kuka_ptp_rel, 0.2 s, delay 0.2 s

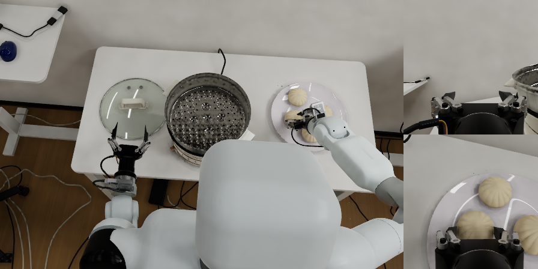R joints -16 35 -42 79 74 -31 6, 590 -299 24, 53 19 -83, 33 -94 0, 71. L joints 98 -90 -41 -120 3 -7 6, 427 294 229, 100 5 -5, 4 -98 -19, 90. Camera -49 31 1309, 39 2 -92, 7 -100 0

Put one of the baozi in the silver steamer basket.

R: PTP_REL {A1 1.52, A2 -2.13, A3 1.29, A4 3.78, A5 1.79, A6 -3.19, A7 1.41}
R: GRIP(70.5)
